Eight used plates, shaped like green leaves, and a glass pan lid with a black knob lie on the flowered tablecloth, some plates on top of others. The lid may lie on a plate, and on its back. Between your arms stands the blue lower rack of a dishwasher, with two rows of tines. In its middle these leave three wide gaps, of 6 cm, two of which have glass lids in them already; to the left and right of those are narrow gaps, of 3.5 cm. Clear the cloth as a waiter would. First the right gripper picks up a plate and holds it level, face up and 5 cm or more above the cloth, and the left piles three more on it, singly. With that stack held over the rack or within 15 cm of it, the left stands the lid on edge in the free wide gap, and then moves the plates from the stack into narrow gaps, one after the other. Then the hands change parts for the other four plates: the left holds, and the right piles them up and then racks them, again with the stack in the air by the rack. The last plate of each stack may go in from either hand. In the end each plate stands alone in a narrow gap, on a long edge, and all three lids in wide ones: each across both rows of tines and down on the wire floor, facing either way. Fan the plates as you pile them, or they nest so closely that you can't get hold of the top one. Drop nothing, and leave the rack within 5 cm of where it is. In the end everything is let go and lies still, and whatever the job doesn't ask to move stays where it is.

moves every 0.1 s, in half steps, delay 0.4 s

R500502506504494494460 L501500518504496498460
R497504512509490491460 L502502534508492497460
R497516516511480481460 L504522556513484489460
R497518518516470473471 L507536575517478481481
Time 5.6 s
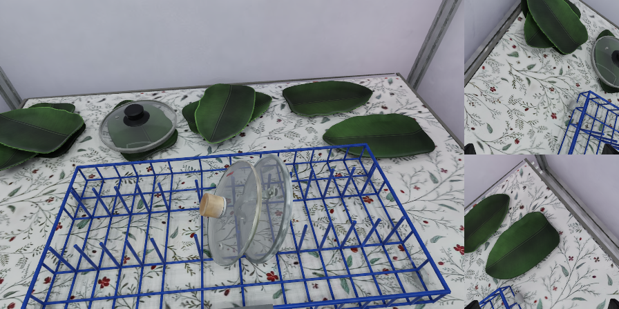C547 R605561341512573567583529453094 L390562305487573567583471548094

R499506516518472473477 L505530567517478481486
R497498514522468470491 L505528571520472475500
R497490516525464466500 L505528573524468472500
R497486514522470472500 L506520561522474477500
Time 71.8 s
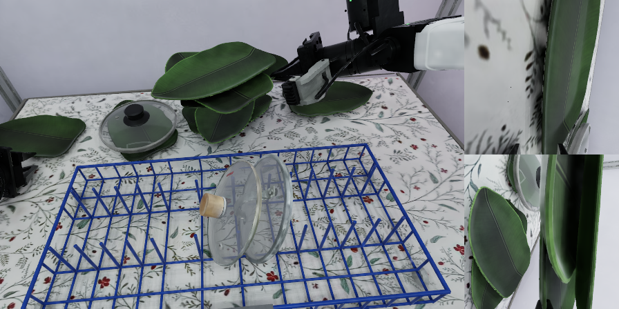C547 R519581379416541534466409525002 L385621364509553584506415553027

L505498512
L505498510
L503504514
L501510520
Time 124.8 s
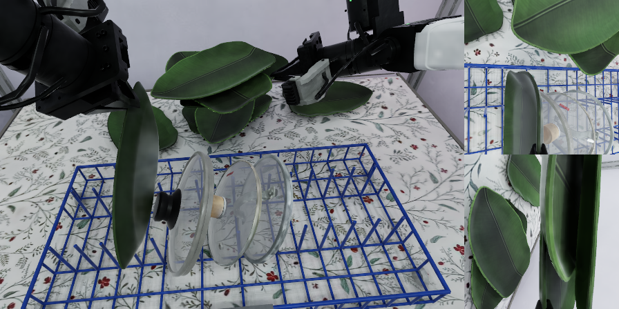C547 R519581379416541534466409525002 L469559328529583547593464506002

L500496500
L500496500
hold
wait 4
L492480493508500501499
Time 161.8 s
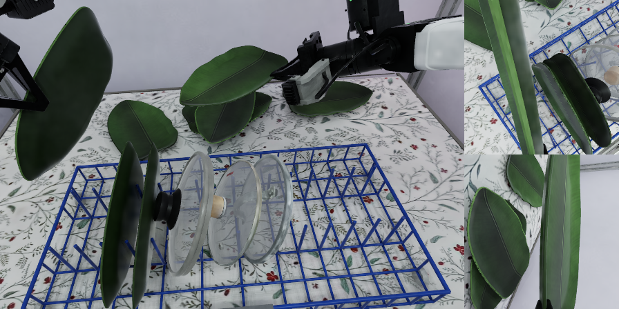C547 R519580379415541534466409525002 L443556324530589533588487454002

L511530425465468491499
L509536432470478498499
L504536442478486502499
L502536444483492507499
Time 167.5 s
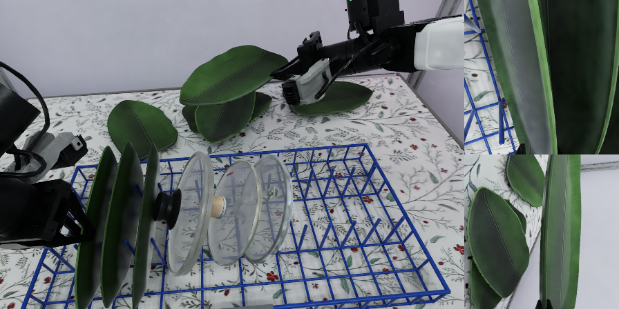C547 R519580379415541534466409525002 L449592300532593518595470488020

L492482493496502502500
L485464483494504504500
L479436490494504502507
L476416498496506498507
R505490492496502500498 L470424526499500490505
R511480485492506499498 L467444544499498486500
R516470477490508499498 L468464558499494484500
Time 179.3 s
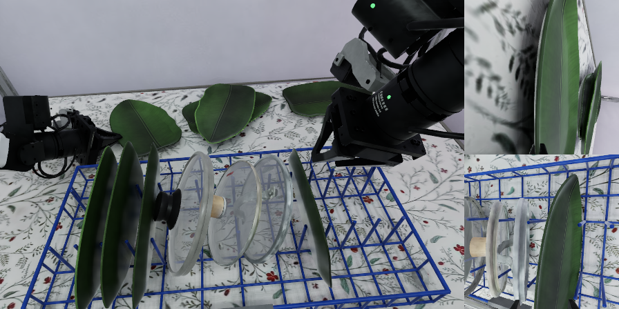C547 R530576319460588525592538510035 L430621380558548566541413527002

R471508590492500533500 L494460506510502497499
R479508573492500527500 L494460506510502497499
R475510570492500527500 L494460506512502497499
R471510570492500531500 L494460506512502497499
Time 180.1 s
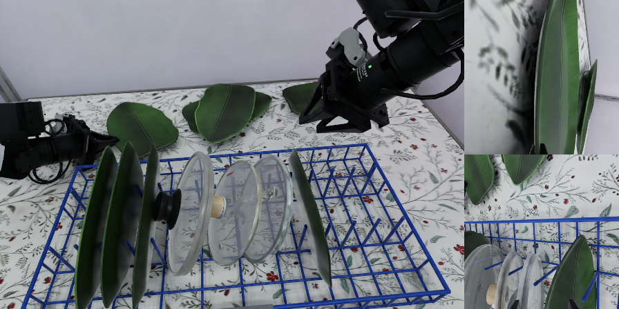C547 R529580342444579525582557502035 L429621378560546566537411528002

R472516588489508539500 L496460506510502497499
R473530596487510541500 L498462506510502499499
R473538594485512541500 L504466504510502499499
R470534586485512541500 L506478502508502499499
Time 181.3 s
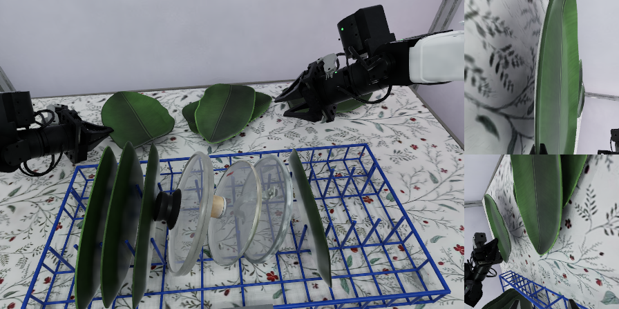C547 R523599376424556531552583477035 L428612379562542567535410525002

R433576505487496507500 L578432470496538504499
R440548502492494505500 L577434465494538504499
R456524503498496506500 L577434463494536504499
R478508504 L577434461492536501499
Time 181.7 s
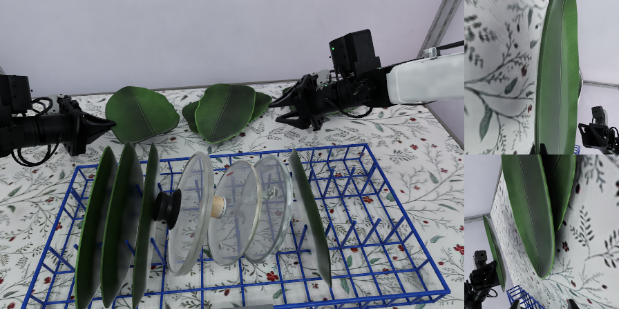C547 R521609381422552534544585471035 L435604375568544558537410523002

R489504509 L575432461494534502499
R493508508 L569434465496532502499
R494510504 L560440468496528502499
R494510504 L550450472496522502499
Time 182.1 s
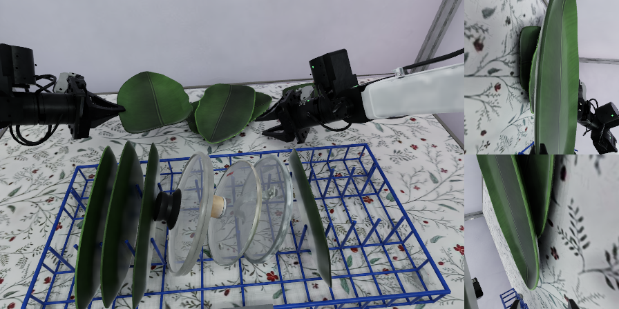C547 R514614380420552531543585470035 L444592373576544547541410517002

R496510502 L538468477496516502499
R496508500 L532476478496512502499
R496502498 L529476484498510500499
R496496498 L529472488500510500499
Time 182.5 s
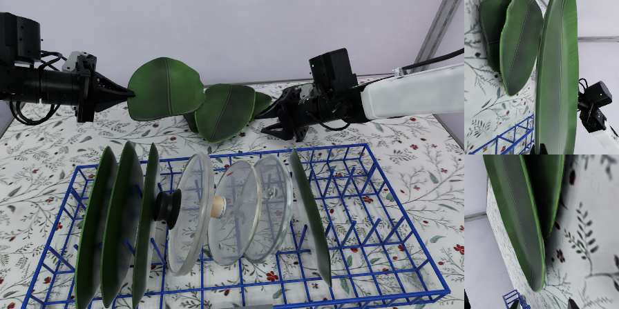C547 R514614381420551532542585470035 L452583371581543539542410512002

R496494498 L529466490504508500499
R498496498 L529466490504508500499
L527468490504508500499
L527468490502508500499
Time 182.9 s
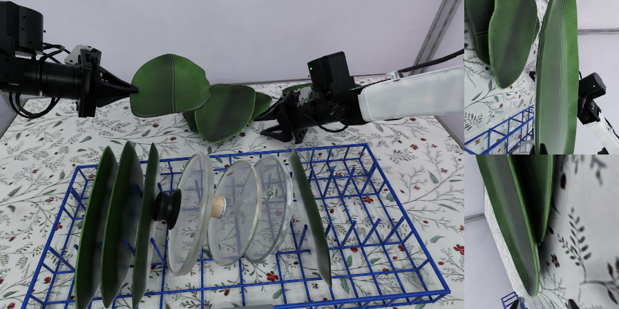C547 R513616381420551532542585469035 L454581369582544536542410512002

L525468492502506500499
L523474492502506500499
L519480491
L517484493
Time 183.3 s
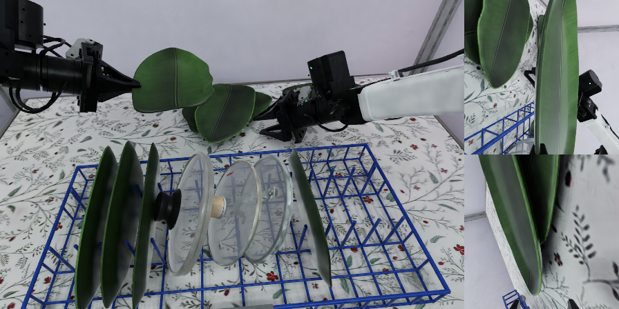C547 R513615381420551531542585469035 L456578369583543536542410509002

L517486493
L517486493
L517486493
L515488493
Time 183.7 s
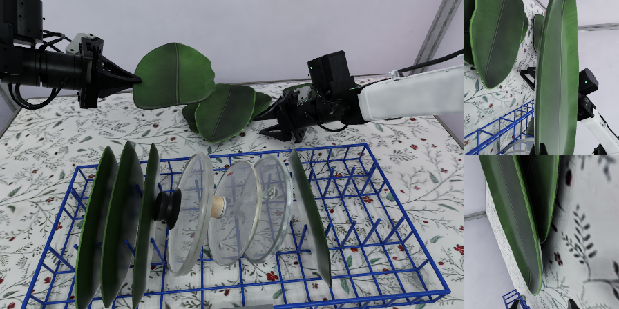C547 R513615381419551531542586469035 L457576369583542536542410508002

L510496495
L504502496
L498504498
hold
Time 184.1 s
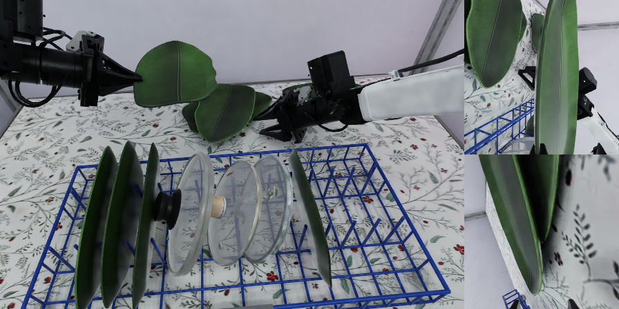C547 R513615381419551531542586469035 L459574368584542535542410507002

hold
hold
hold
hold
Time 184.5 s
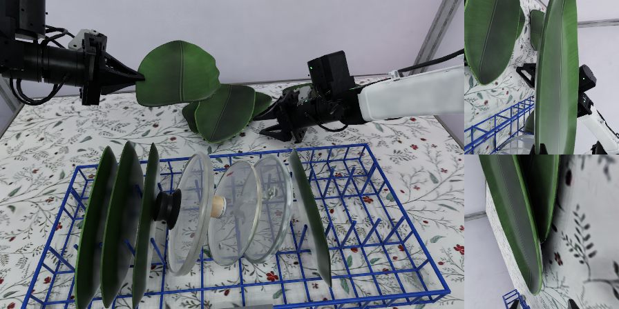C547 R513615381419551531542586469035 L459574368584542534542410508002

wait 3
R490510503496500498500
R477518506494500498500
R465526512494500498500
R457538507492500495500
R466538498492500495500
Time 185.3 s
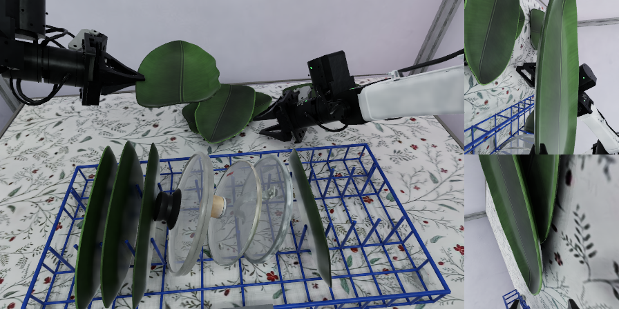C547 R513615381419551531542586469035 L459574367584542534543410507002

R478528496496500496500
R492518497
R498510502
R500510504
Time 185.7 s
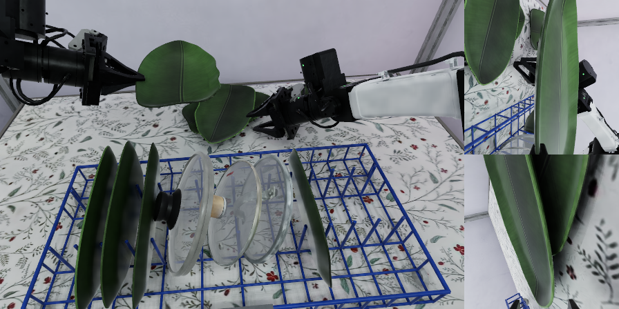C547 R508616384419550530541586470035 L459574367584542534543410507002

R500512502
R498514502
R498516502
R492518503
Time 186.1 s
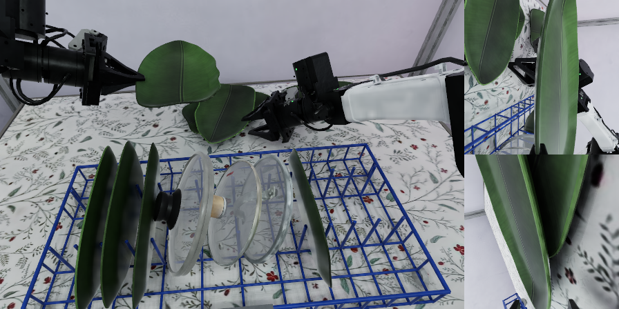C547 R506617383419550529542586470035 L459574367584542534543410507002

R486520505498504498500
R477520506
R474522504
R472522504
R474520504
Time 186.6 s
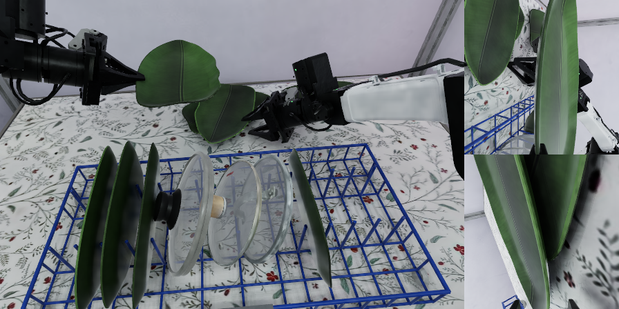C547 R506618384419550530542586470035 L459574368584542534542410507002

R482514503498502498491
R490508501498502498491
R496508500498502498467
R498506500498502496473
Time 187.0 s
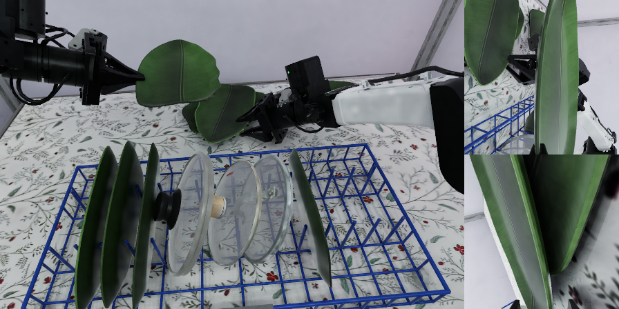C547 R503619385419550530541586469035 L459574368584542534542410507002

R498508498498500496486
R500510498
R500512498
R500512496
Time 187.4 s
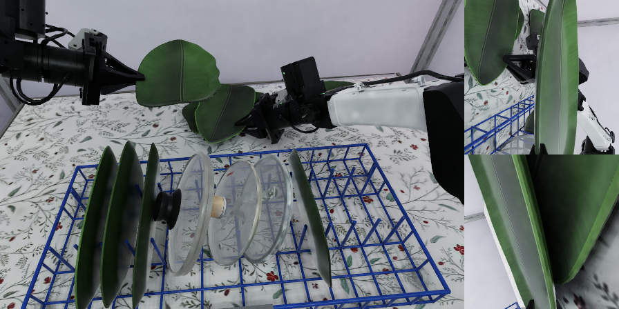C547 R501620386419550530541586470009 L459574368584542534542410507002

R500512496
R500512496
R498480496506500506498
R496448498513498513498
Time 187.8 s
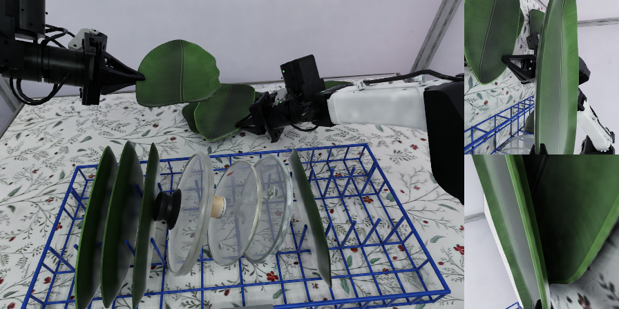C547 R501619386419550530541586469003 L459574368584542534542410507002

R502434494517498519498
R509416493518498523498
R509418491515498519498
R504424496511498515498
R498430500511498513498
R498436502509498511498
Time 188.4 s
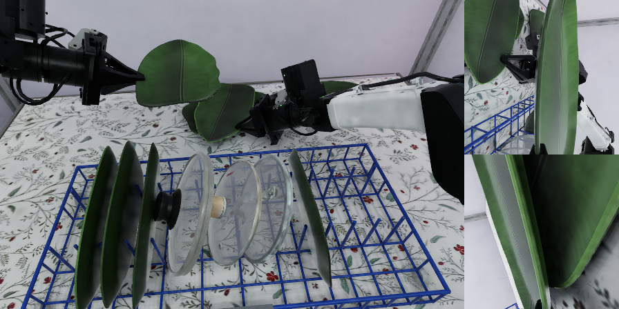C547 R501620385418547532539588472003 L459574368584542534542410507002

R500442502507498511498
R502446504507498509498
R502448504507498509498
R502446504507498509498
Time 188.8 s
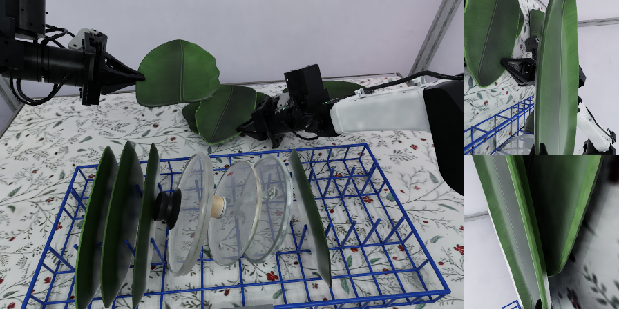C547 R502620384417546532538588471003 L459574368584542534542410507002

R502446504507498509498
R502446504507498509498
R500446504507498509498
R500446502507498509498
R500448502507498509498
R498450502507498509498
R498452502507498509498
R498456506510498507498
R497464508510498505498
R499478508508500505498
R501492508506500502498
R502502506
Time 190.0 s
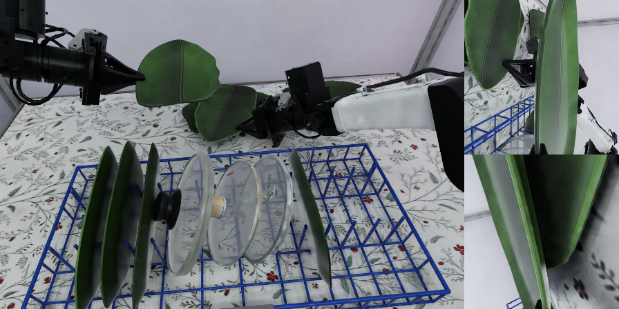C547 R501617383416545531536588470003 L459574368584542534542410507002

R504506504
R504508502
R502510502
R500508500
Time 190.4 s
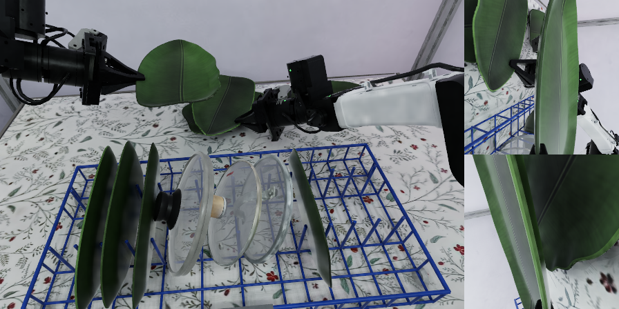C547 R501613384415542532534590474003 L459574368584542534542410507002

R500508500
R500508500
R500508500
R498508500
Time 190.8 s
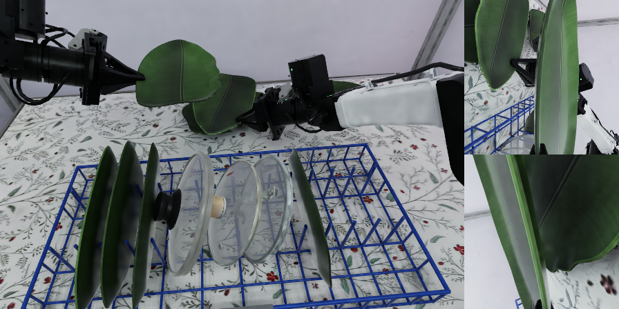C547 R501613384415541533534590474003 L459574368584542534542410507002

R500508500
R513508489497504488498
R528508480494506475498
R551486454491510459498
R569456431490512449498
R580412414492512443498
R585384410498510444498
R587386404498510444498
R586410392492510443498
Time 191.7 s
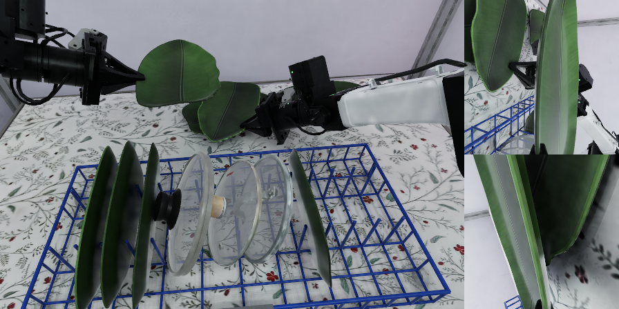C547 R505616381420551532543585470003 L459574368584542534542410507002

R583430384486510447498
R581440383484510449498
R583438384485510455498
R582428386487512459498
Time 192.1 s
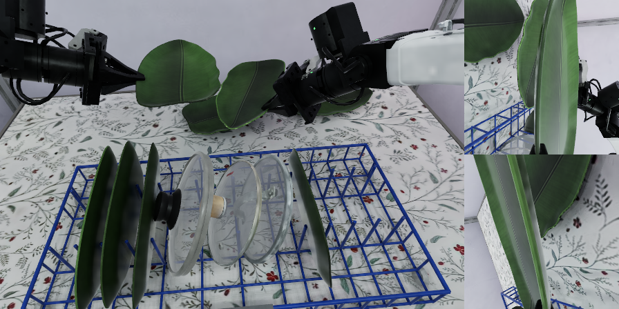C547 R517593372434565539558576470003 L459574368584542534542410507002

R578416387492514467498
R572410389494516473498
R562402392497518482498
R554400394499522488498
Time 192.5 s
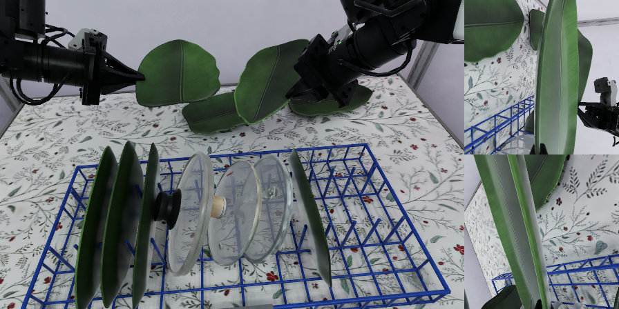C547 R526577358447575539569565468003 L459574368584542534542410507002

R529398406502524496498
R508394414506524504498
R474422448505522510498
R449452478505520512498
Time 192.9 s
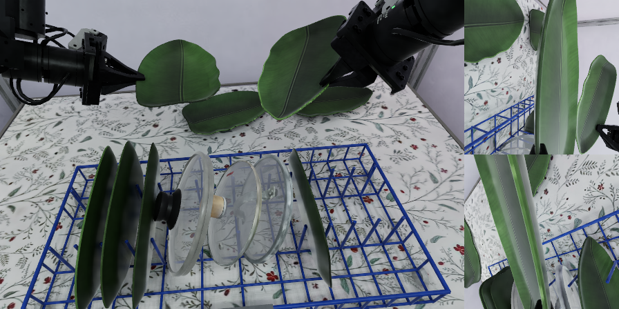C547 R534561343455578542572560466003 L459574368584542534542410507002

R431480505503520512498
R447498518501518508498
R435510533503518512498
R427520543505516516498
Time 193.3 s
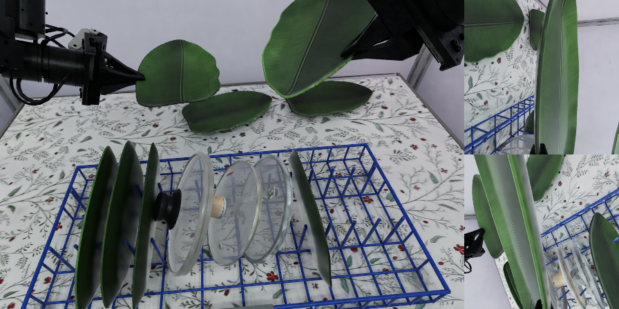C547 R532544330452573549567566466003 L459574368584542534542410507002

R412526546507514521498
R419532540503512516498
R417546542501512516498
R416550546501512520498
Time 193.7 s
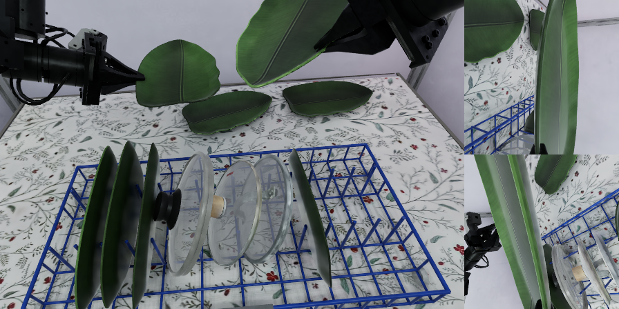C547 R523541329448569551561572466003 L459574368584542534542410507002

R421550544502512522498
R414552546502510526498
R408550550502510530498
R421542542502508526498
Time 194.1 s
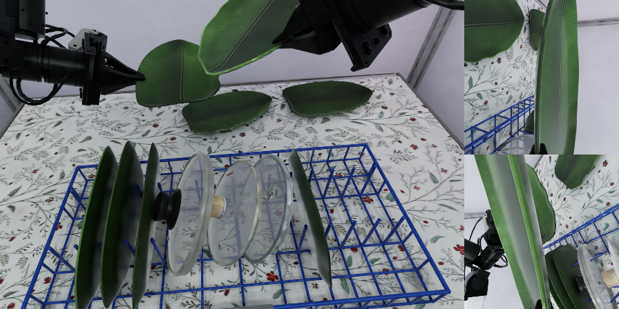C547 R512542333442561554552579467003 L459574368584542534542410507002

R419546540502506528498
R423550535500504526498
R425550535500502528498
R440544526499502520498
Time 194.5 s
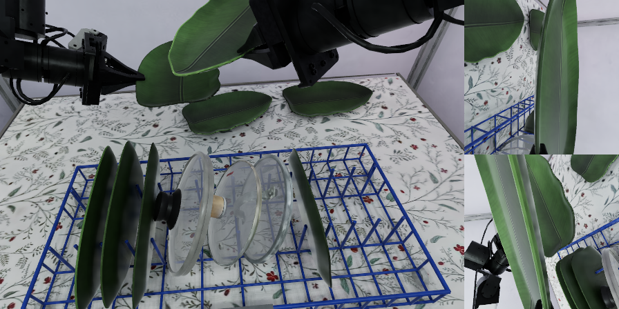C547 R502547338436553556542585468003 L459574368584542534542410507002

R455550519495500514498
R465548512493502508498
R467550510494502506498
R471558510492502501498
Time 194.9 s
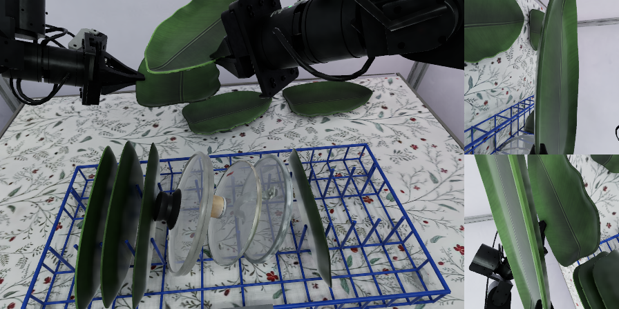C547 R494551343431544557531590469003 L459574368584542534542410507002

R473564508492502499498
R475564506492500497498
R477560506492502499498
R477558506492502499498
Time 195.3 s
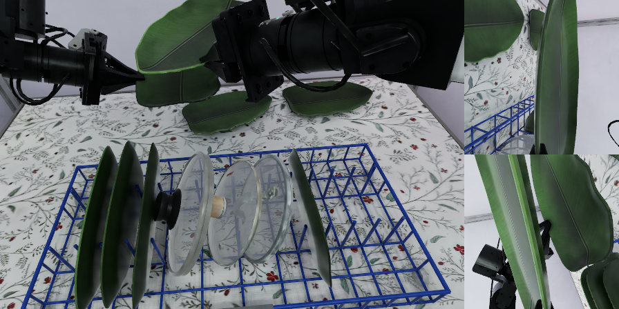C547 R490553345428540557526591469003 L459574368584542534542410507002

R477558506492502499498
R480554505492502497498
R482550503492502497498
R486544501492502497498
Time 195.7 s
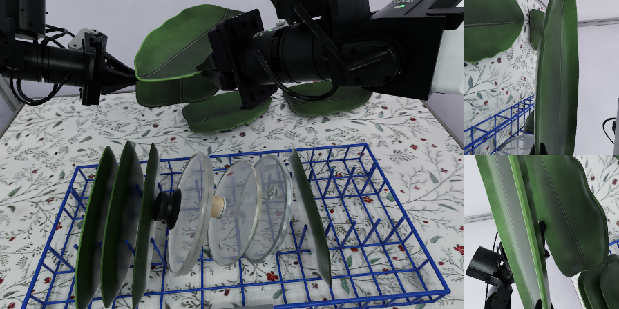C547 R489556345428540556526591469003 L459574368584542534542410507002

R486542501494502498498
R486542501494502498498
R488542503494504498498
R488540501494502496498
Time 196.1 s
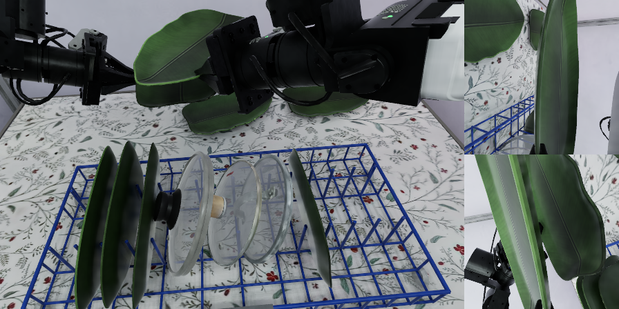C547 R488558346427540556526591468003 L459574368584542534542410507002

R492532499494502496498
R498514500
R504498502
R506492502
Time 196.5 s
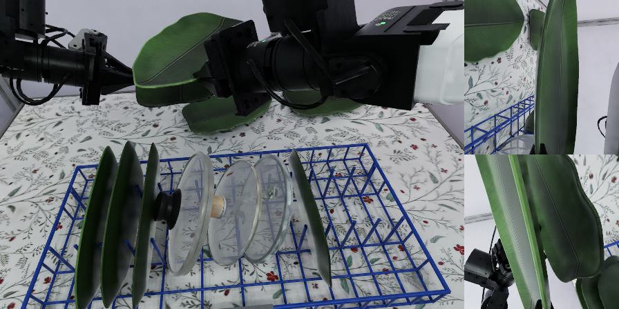C547 R487561346427541555526591467003 L459574368584542534542410507002

R506492502
R506492502
R504492502
R502492500
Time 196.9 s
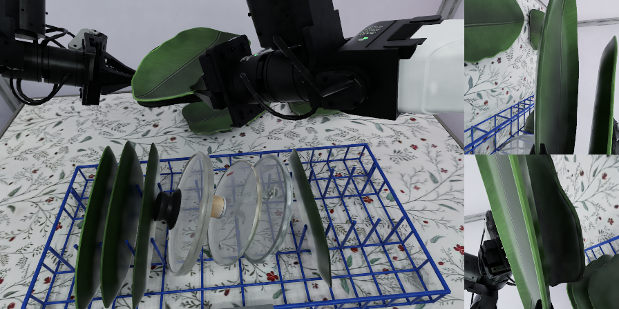C547 R486564346428543554527590465003 L459574368584542534542410507002

R502492500
R502492500
R502492498
R502492498
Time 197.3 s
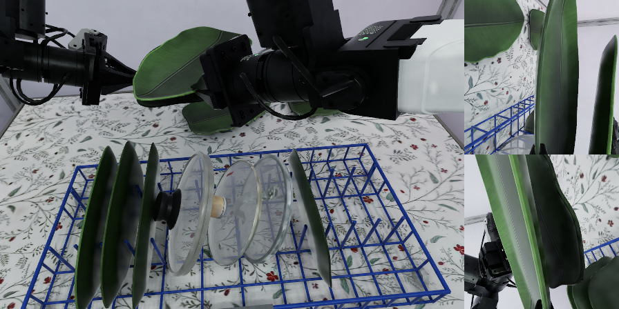C547 R486564346428543555527590465003 L459574368584542534542410507002

R502492500
R500492500
R500490500
R500490500
R500490500
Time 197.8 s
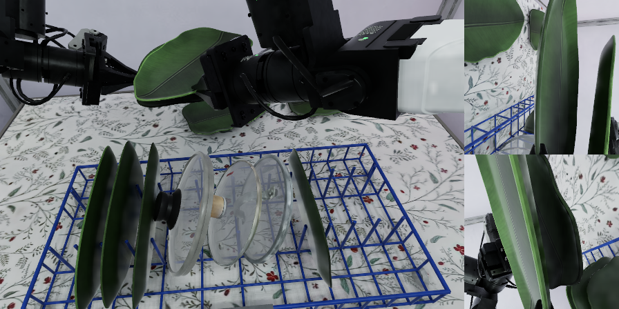C547 R486565346429543555527589465003 L459574368584542534542410507002

R510478503506504506498 L502498502504500498499
R518468505509508511498 L502496504506500496499
R518488505507510511498 L502500502506500494499
R516510505505510510498 L500498500506500494499
R508538505502508506498 L502494500506500496499
R504560506498504502498 L502484500506500496499
R500550502 L502476502508502497499
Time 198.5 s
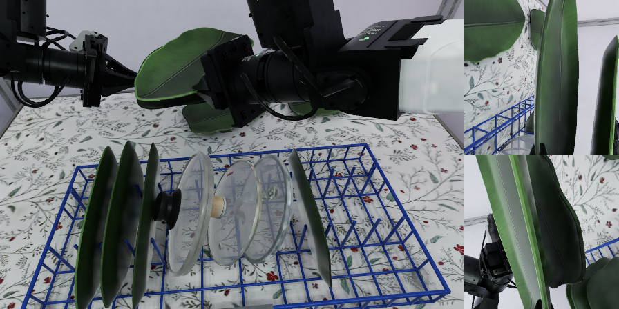C547 R487564346429543556527590465003 L459575368584542534542410507002

R498538502498500500498 L502476502508502497499
R496528504 L502478500506502496499
R496526502 L502480500506502496499
R496524502498500500539 L502480500506502498499
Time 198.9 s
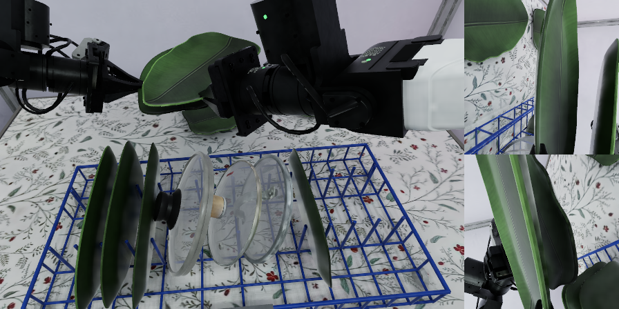C547 R488568346430542558525590465003 L459577367584541534542409507002

R496524502498500500539 L500484498
R498524502496500498531 L500486498
R500530500494500496500 L500484500
R500530500494500496500 L500484500
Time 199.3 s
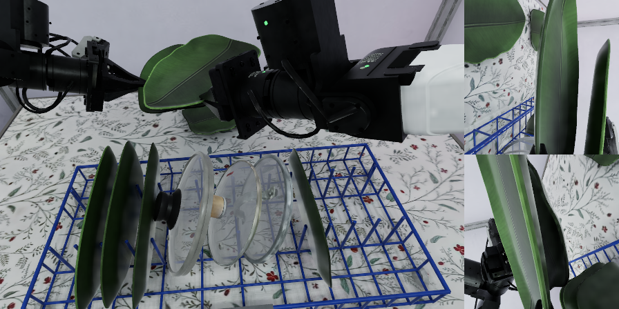C547 R488569346430541558524591465006 L460576368585540534541409506002

R500530500494500496500 L500486500
R513514487496500498500 L500486500
R526500476498500500500 L500486500
R549502463498496500500 L500486500
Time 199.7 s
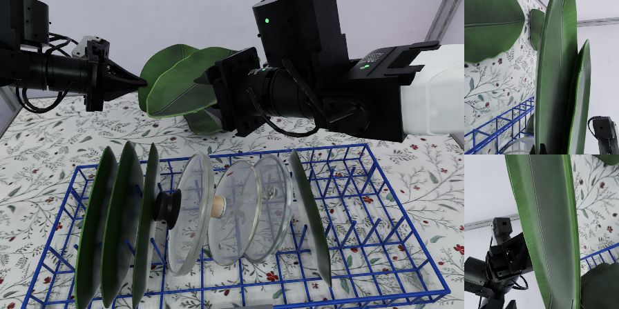C547 R488567346429539559523591466041 L460576368585540534541409506002

R567504455498494502500 L500486500
R578524480498492498500 L500486500
R580548508496492494500 L500488500
R580570532495494492500 L500490500
R578588536493494487500 L500494500
R574588527491494485500 L500496500
